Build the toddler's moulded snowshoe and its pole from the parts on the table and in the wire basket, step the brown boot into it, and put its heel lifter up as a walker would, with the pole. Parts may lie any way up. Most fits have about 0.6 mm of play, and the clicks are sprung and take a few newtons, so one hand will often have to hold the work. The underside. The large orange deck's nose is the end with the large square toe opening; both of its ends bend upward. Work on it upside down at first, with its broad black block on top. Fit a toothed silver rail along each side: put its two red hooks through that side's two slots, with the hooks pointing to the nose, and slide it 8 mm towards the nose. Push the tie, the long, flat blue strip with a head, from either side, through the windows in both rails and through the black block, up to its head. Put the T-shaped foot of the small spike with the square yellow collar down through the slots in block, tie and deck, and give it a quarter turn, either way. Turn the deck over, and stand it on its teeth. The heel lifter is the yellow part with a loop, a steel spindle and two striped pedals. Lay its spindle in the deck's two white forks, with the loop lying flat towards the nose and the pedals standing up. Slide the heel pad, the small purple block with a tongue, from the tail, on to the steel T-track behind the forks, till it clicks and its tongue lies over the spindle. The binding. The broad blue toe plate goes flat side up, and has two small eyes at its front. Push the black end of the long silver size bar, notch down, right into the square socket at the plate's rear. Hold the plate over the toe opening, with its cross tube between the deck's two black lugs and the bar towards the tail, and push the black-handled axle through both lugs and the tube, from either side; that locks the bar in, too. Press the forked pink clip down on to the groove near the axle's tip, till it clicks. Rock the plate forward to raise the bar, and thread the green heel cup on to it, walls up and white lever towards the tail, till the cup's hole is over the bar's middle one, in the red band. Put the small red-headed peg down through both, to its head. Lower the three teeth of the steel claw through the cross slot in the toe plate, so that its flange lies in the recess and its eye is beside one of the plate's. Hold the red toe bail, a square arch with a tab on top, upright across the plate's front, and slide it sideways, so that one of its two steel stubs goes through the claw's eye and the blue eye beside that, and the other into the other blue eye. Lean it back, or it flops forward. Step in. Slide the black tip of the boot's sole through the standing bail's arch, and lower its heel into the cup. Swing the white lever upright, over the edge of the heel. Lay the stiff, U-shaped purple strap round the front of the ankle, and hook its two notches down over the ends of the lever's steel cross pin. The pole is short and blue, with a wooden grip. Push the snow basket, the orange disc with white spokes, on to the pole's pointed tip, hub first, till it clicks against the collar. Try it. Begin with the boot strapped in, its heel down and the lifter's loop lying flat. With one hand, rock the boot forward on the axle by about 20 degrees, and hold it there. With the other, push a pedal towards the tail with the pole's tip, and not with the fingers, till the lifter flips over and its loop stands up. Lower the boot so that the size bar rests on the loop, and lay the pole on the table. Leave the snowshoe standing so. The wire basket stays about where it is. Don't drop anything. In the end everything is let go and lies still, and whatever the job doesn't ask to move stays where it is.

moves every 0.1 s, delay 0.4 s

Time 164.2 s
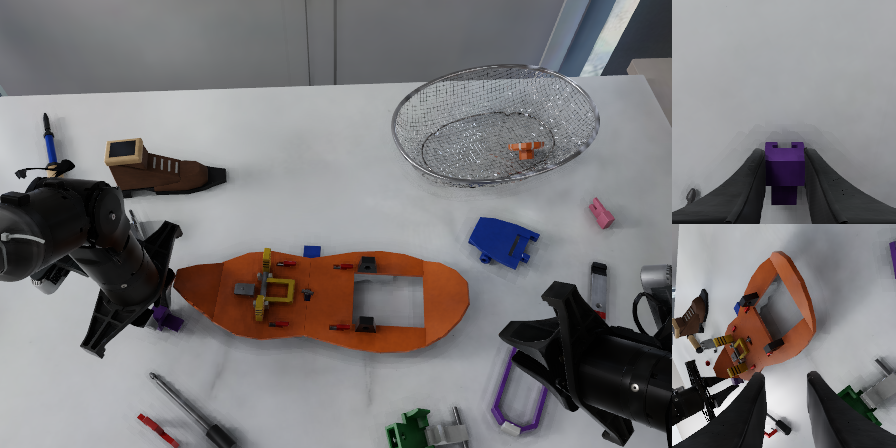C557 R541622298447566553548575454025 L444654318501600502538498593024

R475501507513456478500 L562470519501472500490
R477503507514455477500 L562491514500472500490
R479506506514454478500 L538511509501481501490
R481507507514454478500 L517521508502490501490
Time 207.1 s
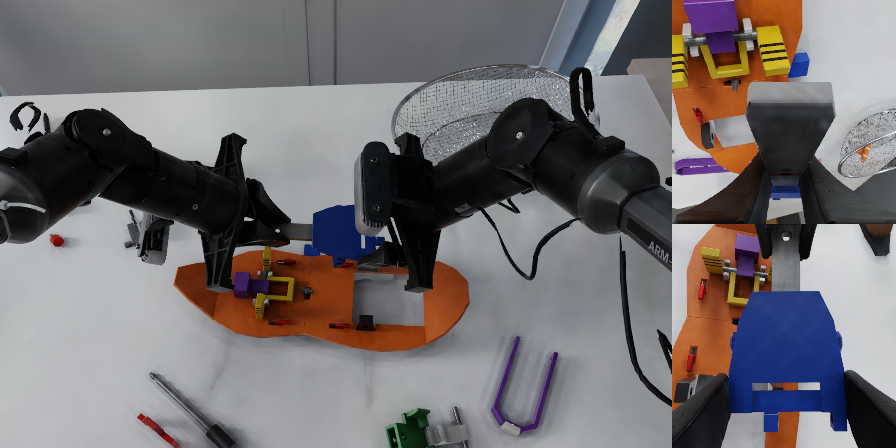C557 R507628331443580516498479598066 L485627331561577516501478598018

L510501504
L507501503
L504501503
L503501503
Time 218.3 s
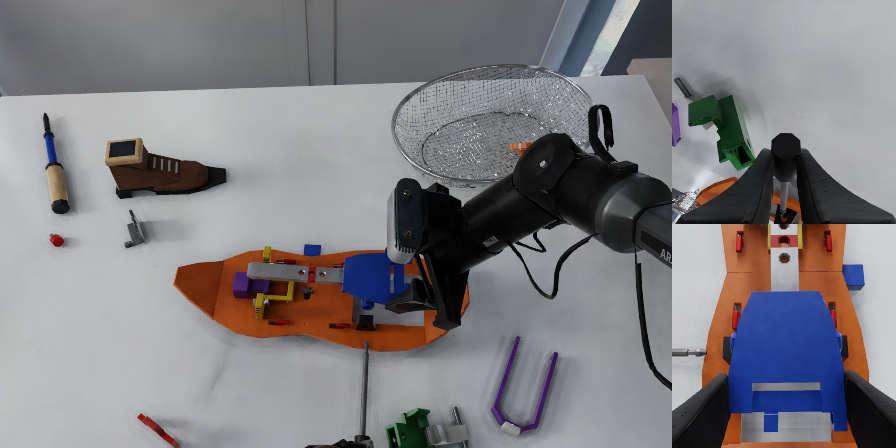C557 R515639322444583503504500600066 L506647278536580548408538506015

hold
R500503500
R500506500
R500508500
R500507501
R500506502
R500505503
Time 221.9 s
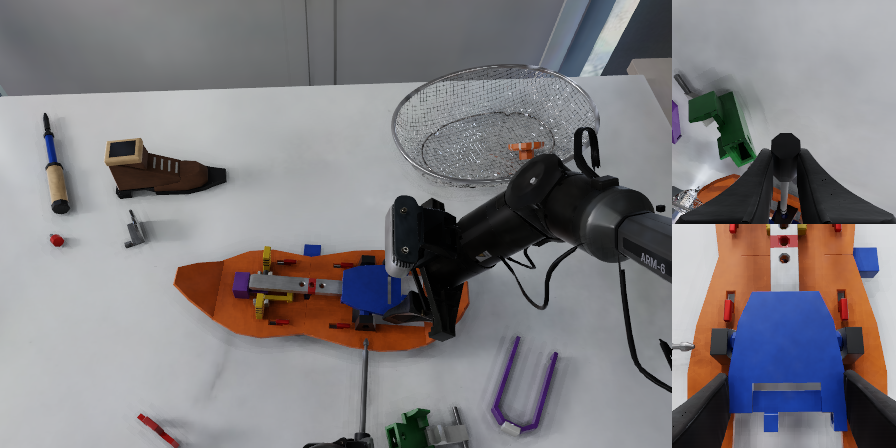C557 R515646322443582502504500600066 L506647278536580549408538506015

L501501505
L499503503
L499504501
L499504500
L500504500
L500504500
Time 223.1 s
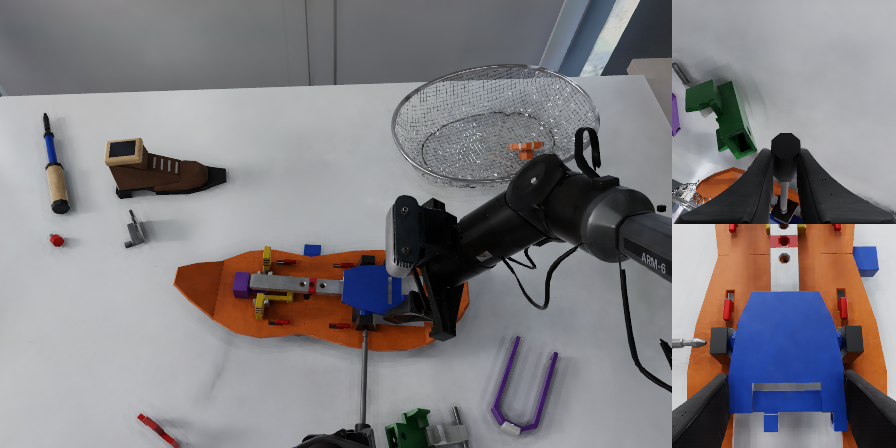C557 R515646322443582502504500600066 L506646280536578551408539506015

hold
L500501501
L500501502
L500501503
L501500504
L501500504
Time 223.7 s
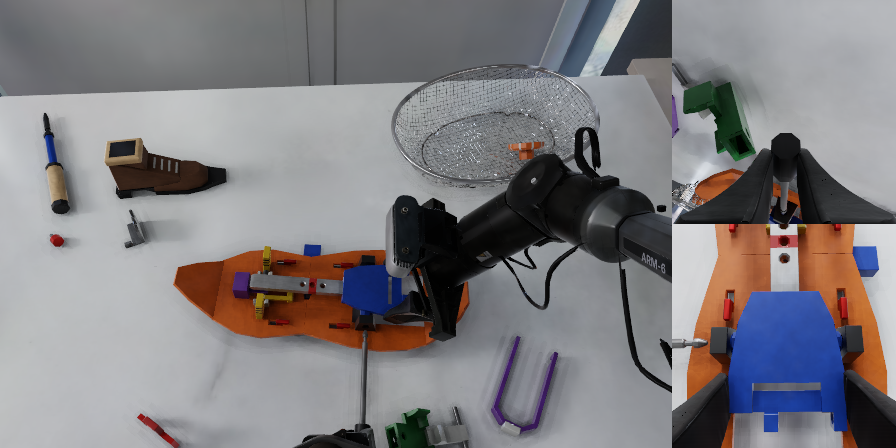C557 R515646322443582502504500600066 L506647280536578551408538506015

L501500504
L500500505
L501500507
L501500508
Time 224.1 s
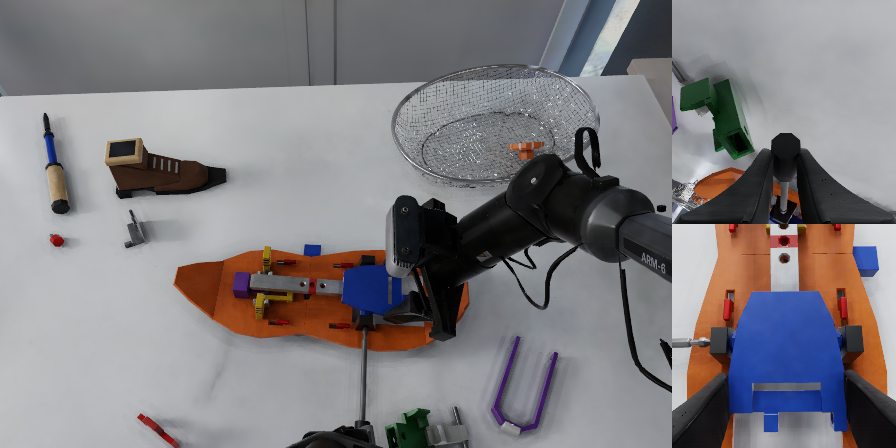C557 R515646322443582502504500600066 L506647281536578551408538505015

L501500508
L501499509
L501499508
L501499508
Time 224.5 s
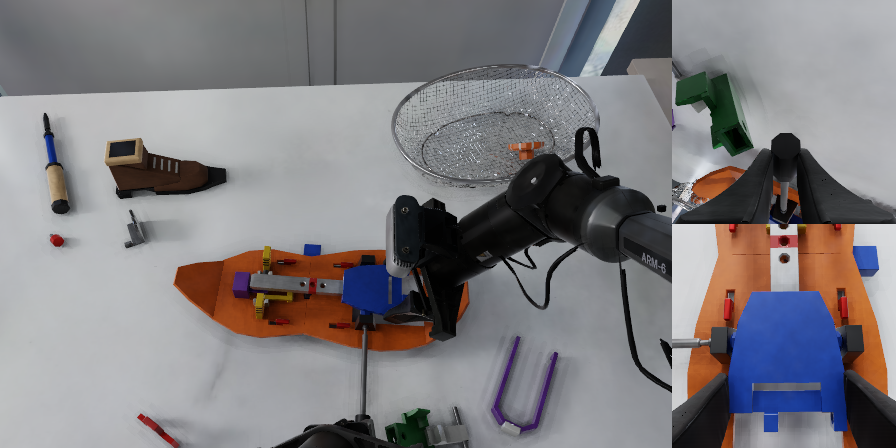C557 R515646322443582502504500600066 L506647283536578551408538506015

L501499508
L501499508
L501499509
R499500497 L501499511
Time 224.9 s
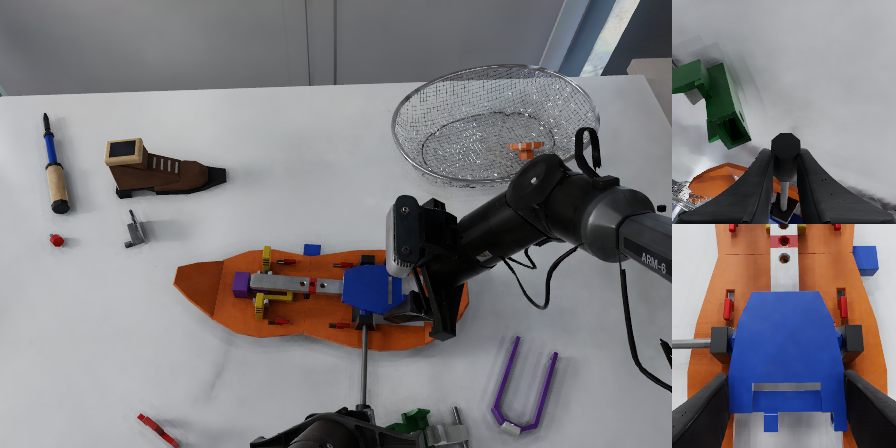C557 R515646322443582502504500600066 L507647286536578551408538506015

R498500496 L501499511
R499500496 L500500512
R498500495 L500500500
R497501494 L500500500
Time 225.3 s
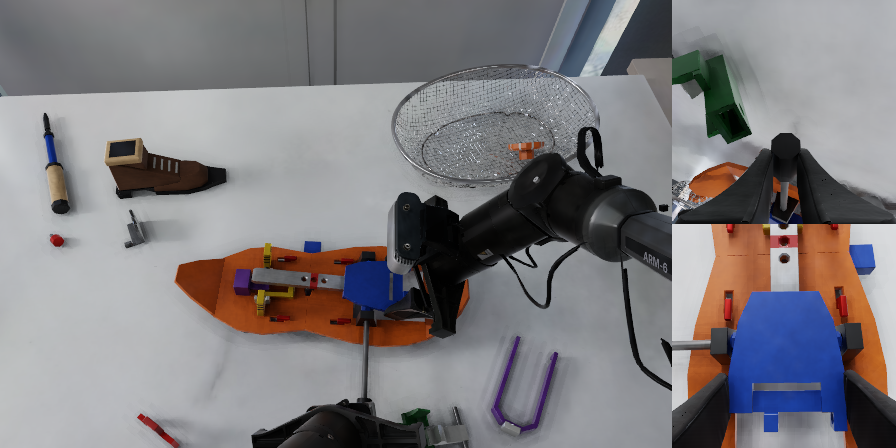C557 R516646324443582504506499600066 L507647287536578550408539506015

R497501493
R497500494
R497500495
hold
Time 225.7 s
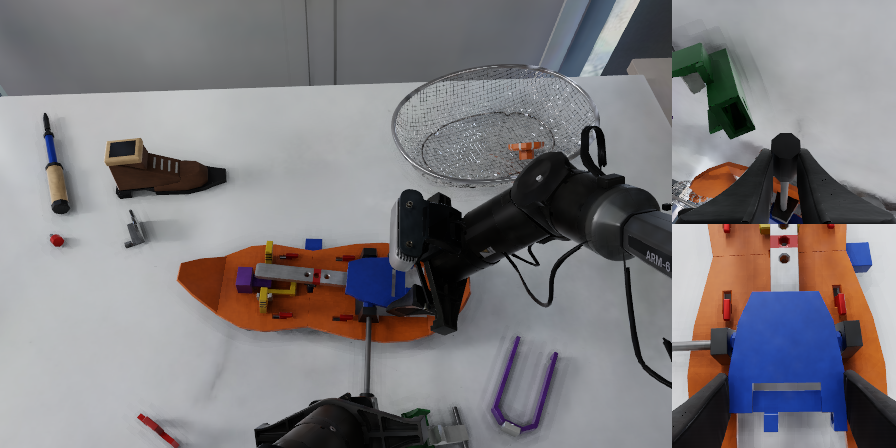C557 R517646324443582505507499600066 L508647288537579550408539506015

hold
hold
R501500503500498500490
R503499505500497500490
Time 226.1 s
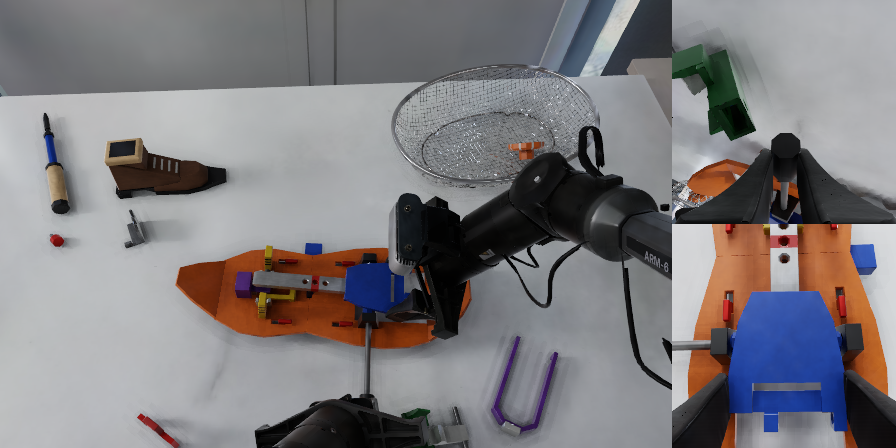C557 R516646323443582503505500600066 L508647288536579550408539505015

R502499505500497500490
R502500504
R503500504
R503500504
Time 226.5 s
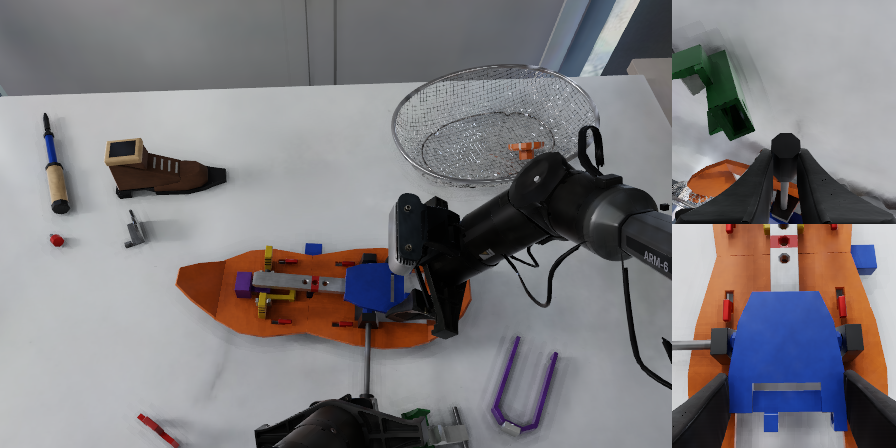C557 R516646323443582502504500600066 L507647288536579550408539506015

R503499504
R503499504
R503500504
R503500503
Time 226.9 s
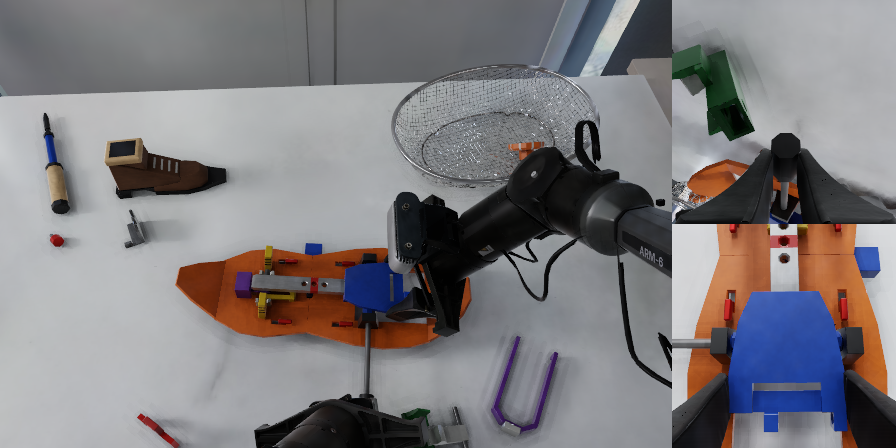C557 R516646323443582500502501600066 L507647288536579550408539506015

R502499503
R502500502
R502500502
R501500502
R501500502
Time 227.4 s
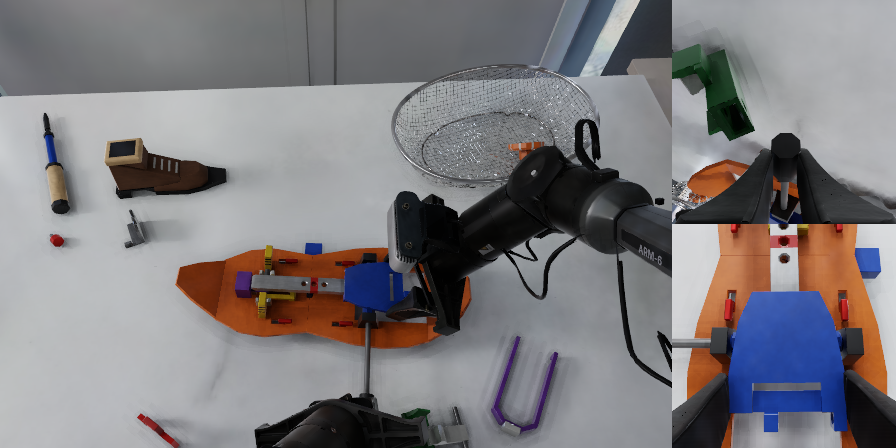C557 R516646323443582500501501600066 L507647288536579550408539506015

R501500502
R501500502
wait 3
R500500501 L500499498
R499499501501502500490 L500499497
R499499500 L500499496501499500490
L500498494
R500500500 L499498496
L498499499
R500499501 L498496505502498500490
R500498500 L497493509503497500490
R501499501 L497494507503497500490
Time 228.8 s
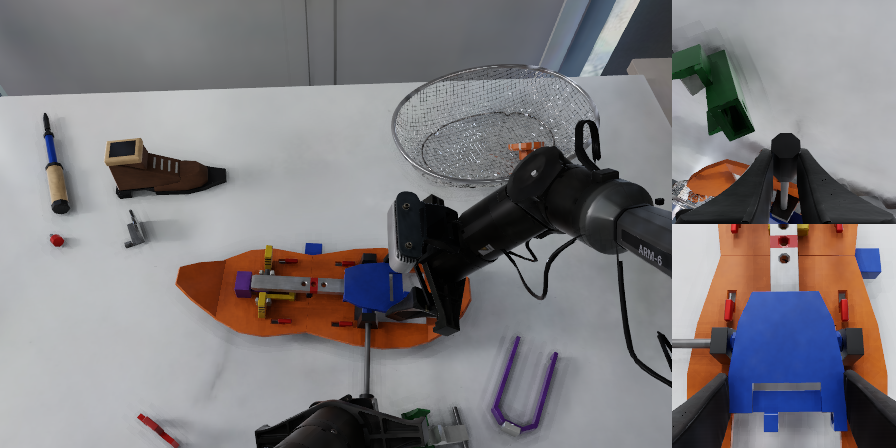C557 R516646323443582499501501600066 L507647288536579551408538505015

R502500501 L498494506502498500490
R502501501 L498494506502498500490
R502502501 L498494506502498500490
R501502500 L498494506502497499490
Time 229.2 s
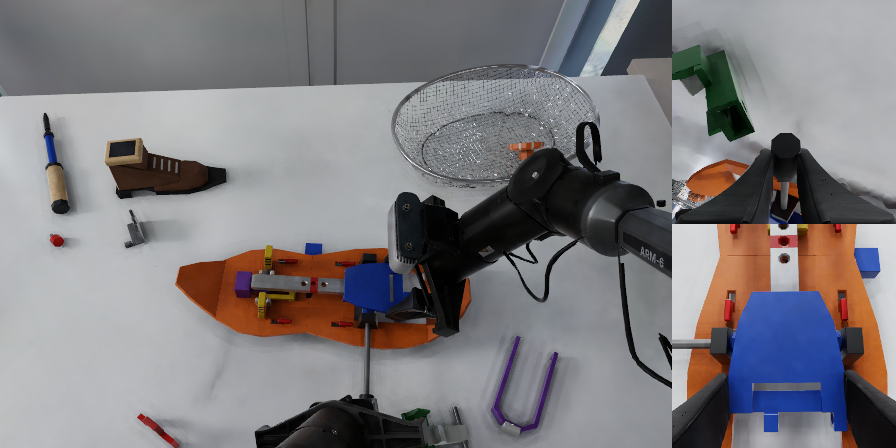C557 R516646323443582501502501600066 L507647288535578551408538505015

R500503500 L498494505502497499490
R500503500 L498495505502498499490
R500502500 L498495505502498499490
R499501500 L498496504
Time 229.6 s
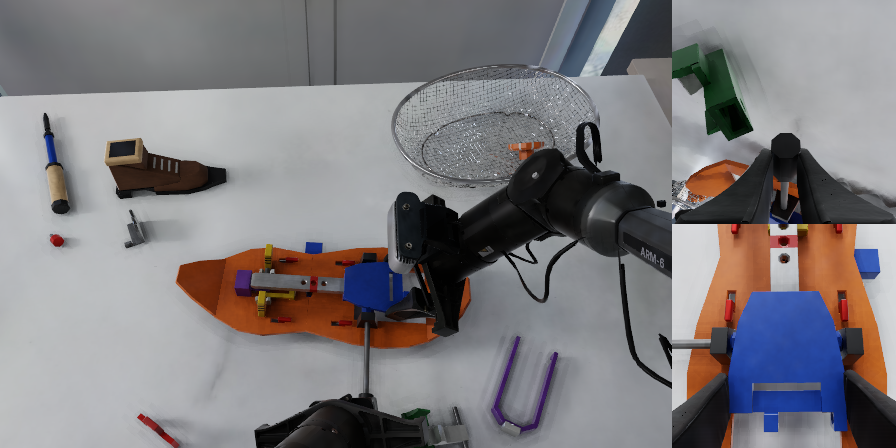C557 R516646323443582501502500600066 L507647288535579551408538505015

R499501499 L498496504
R500500498 L498497503
R500499498 L498497503
R502499498 L498497502
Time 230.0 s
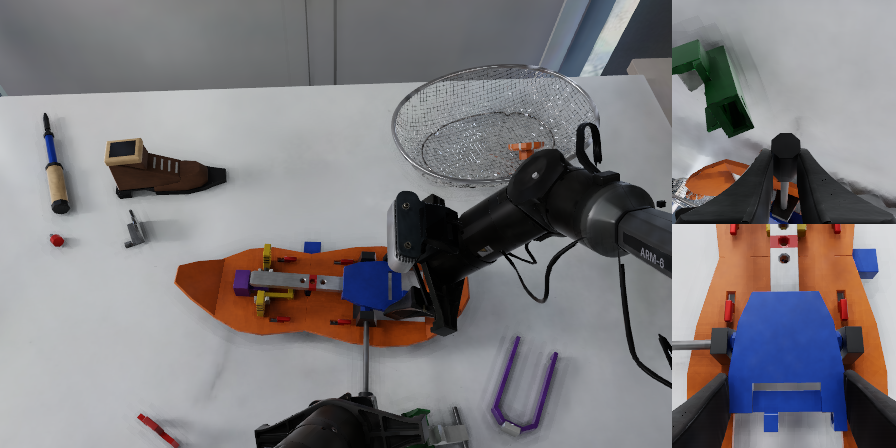C557 R515646323442582502503500600066 L507647289535578551408538504015

R503500497 L498498502
R504501497 L499499501
R505502497
R505504498
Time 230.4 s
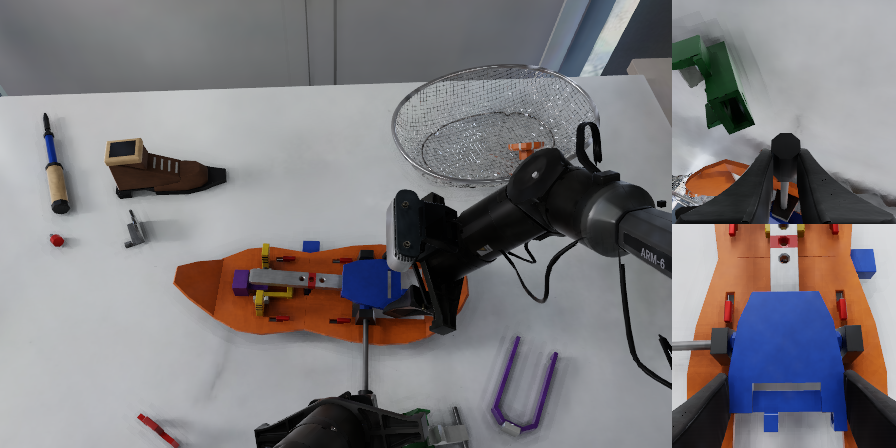C557 R515645324442582503503499600066 L507646289535578552408539504015

R505506498
R504507497
R503508497
R501508497
R501508497
R500506497
R499504496
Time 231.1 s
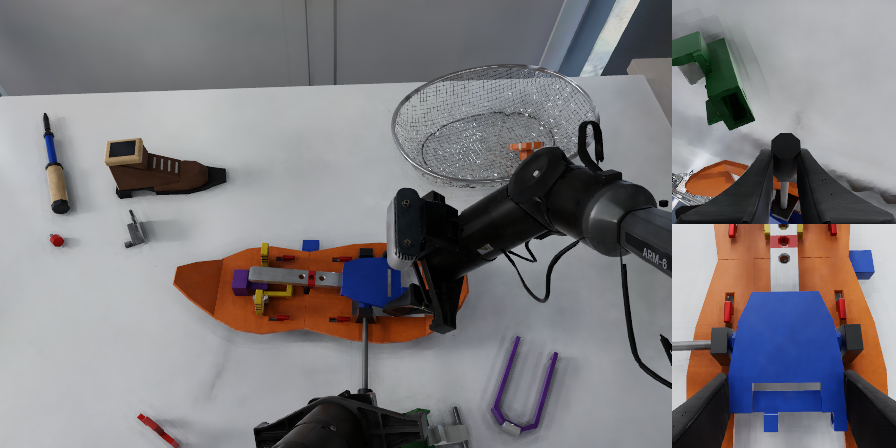C557 R515645324442581503504499600066 L507646289535578553408539504015

R500503496
R502502497
R503501496
R504501496
R505502496
R506503496
R504504496
R502505497
R502505497 L500501502
R503505496 L500501504
R503505496 L500501503
R503505496 L500501503
R503505496 L501501502
R503505496 L501501502
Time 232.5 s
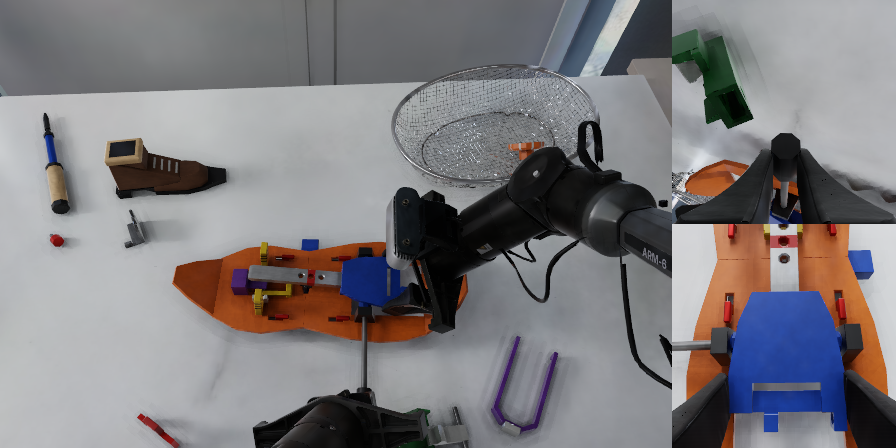C557 R515645324442581503504499600066 L507646290535577553408538504015

R502505496 L501501502
R502504496 L500501502
R502504497 L501501502
R501503497 L501501502
R501503497 L500500502
R501502497 L500500502
R500501497 L500499502
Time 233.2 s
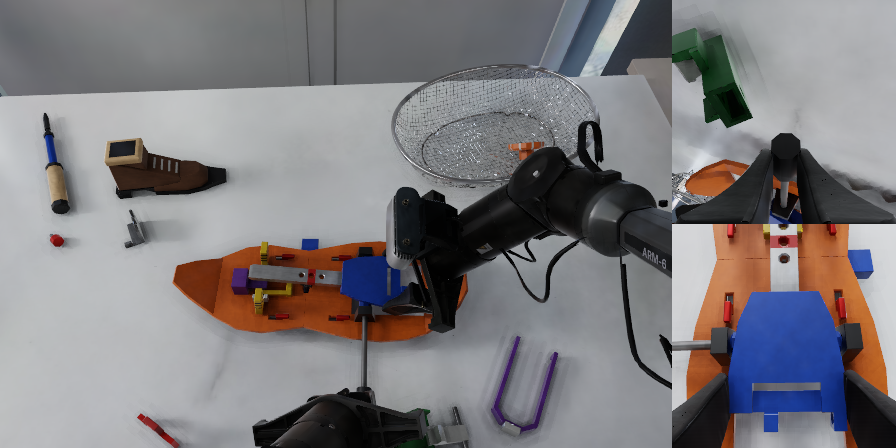C557 R515645324442581504504499600066 L507646290535578553408538504015

R500501497 L500499502
R500501497 L499499502
R499500498
R499500498 L500500499499499500490
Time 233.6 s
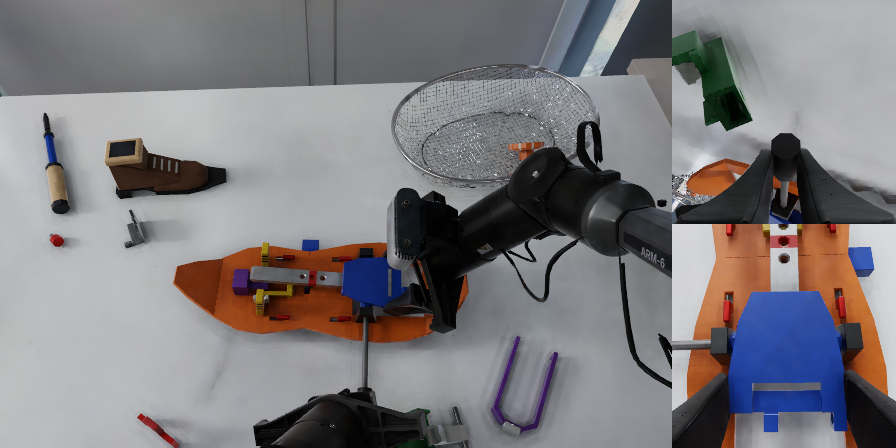C557 R516645324442582503504499600066 L507646290535578552408538505015

R499500497 L501500496
R499501497 L501501495
R499501497 L502501493499499499490
R499500498 L502501490498499499490
L502501490
L501502492
L501501493
L501501493
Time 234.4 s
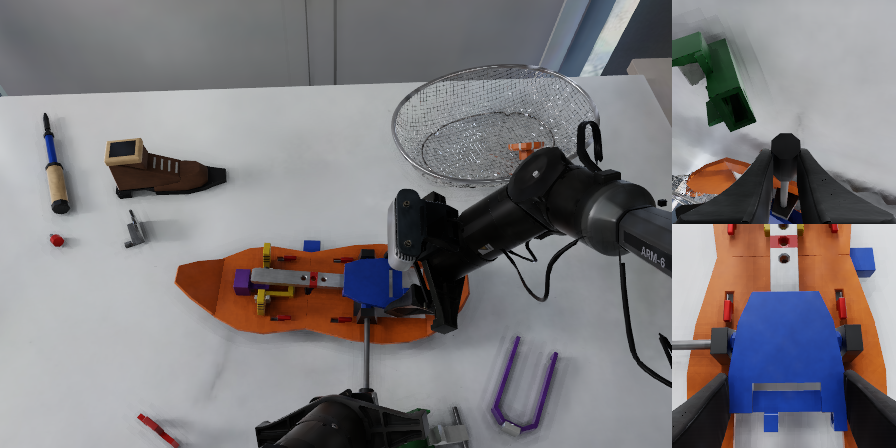C557 R516645324442582502503499600066 L508646289535578552408539504015

L501501493
L501501493
L501501494
R500499502 L500501495
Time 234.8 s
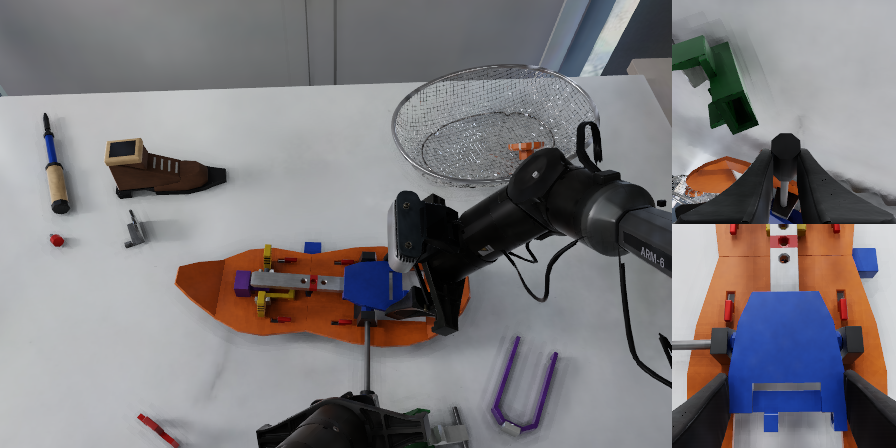C557 R516646323442582501503500600066 L508646289535578552408539503015

R500499503 L500501496
R500499503 L500501496
R500499503 L501501497
R500499503 L501501497
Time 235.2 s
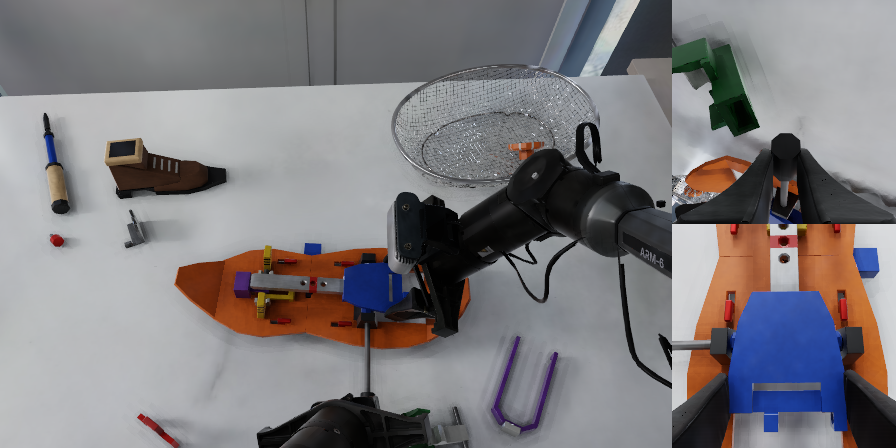C557 R516646323443582501502501600066 L508646288535578552408539502015

R501499503 L501501498
R501499503 L501500498
R501499503 L501500498
R501499503 L501501498
R501499503 L501500498
R501499503
R501499503
R501499502
R501499502
R501499502
R501500502
hold
L498502499501503500490
L495503499502505501490
L496504499501504501490
L498502502
L500501505
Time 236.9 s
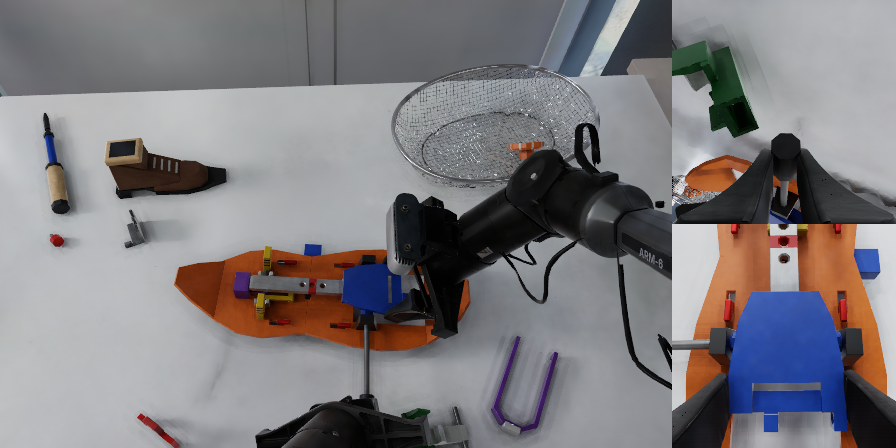C557 R515646322442582500502501600066 L507646288535578552408539503015

L501501507
L501501509
L502501511
L502501512
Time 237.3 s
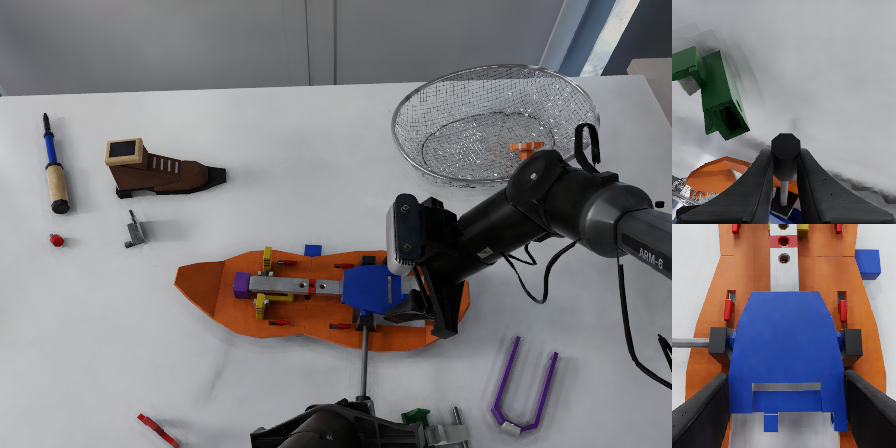C557 R515646322442582500502501600066 L506647288536578552408538507015

L502501513
R498500498 L501501514
R498500497 L501501514
R497500496 L501502515
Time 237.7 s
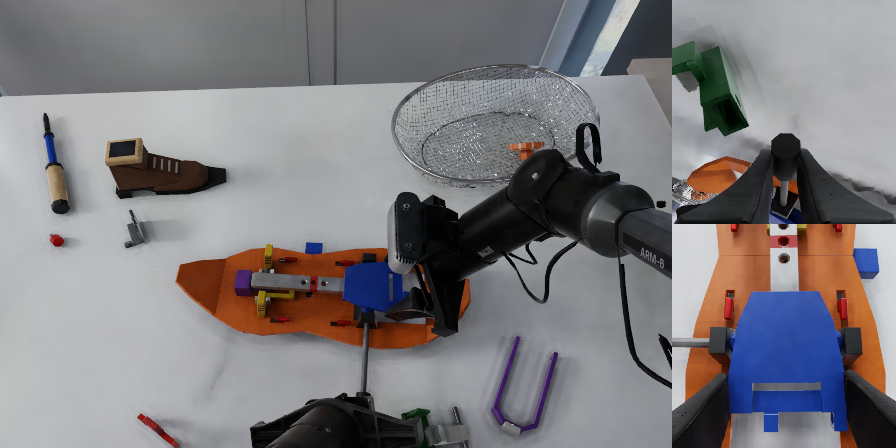C557 R516646323443582502503500600066 L507647289537578551408538507015

R497500496 L500502517
R497500495 L500502517
R496500493 L500502518
R496500492498498501490 L499502519
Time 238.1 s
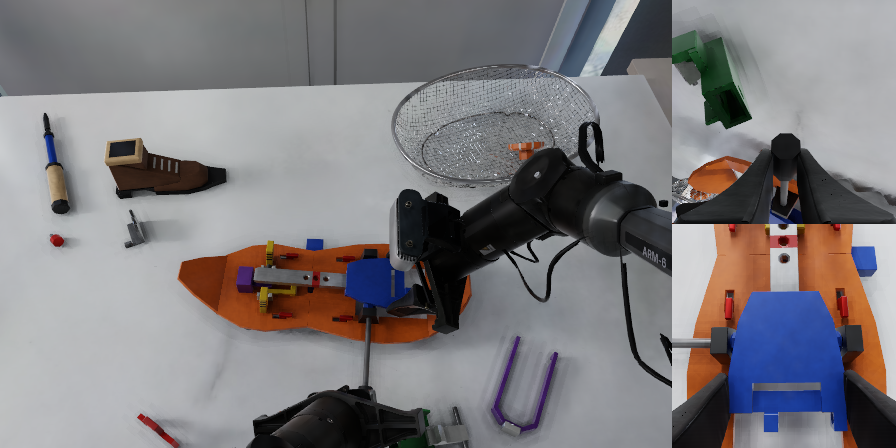C557 R516646325443582503504499600066 L507646290537578550408539507015

R495500492498498501490 L500500500500500500490
R495500491497497501490 L500500500
R495501491497497501490
R496500493 L500501504
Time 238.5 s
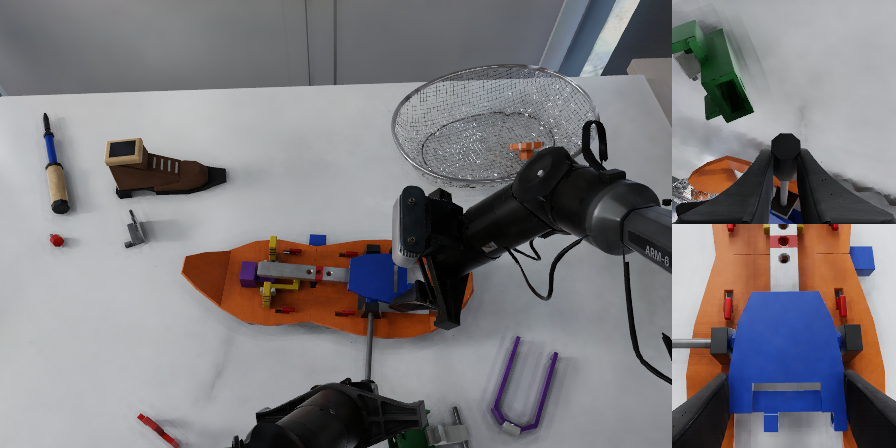C557 R517646326443582505506497600066 L508646292538578550408540507015

R496500495 L500501505
R496500495 L500501505
R497500496 L500501505
R497500496 L500501505
